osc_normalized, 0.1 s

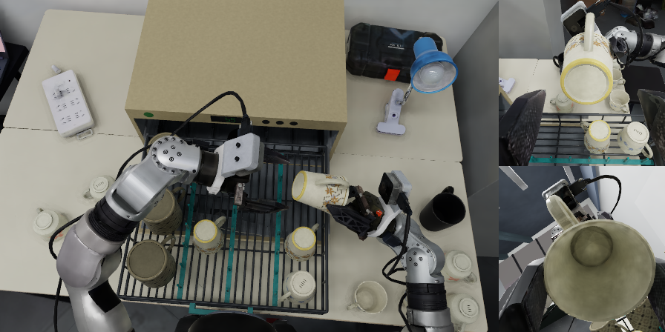R 305 -128 342, 17 83 53, 85 15 -51, 65. L 304 -53 376, -1 -94 -35, -100 0 1, 69. Camera 78 -20 958, 40 3 -92, 7 -100 0

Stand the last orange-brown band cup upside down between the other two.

[0.000, 0.000, 0.000, 0.000, 0.000, 0.000, -0.19, 0.000, 0.000, 0.000, 0.000, 0.000, 0.000, -0.69]
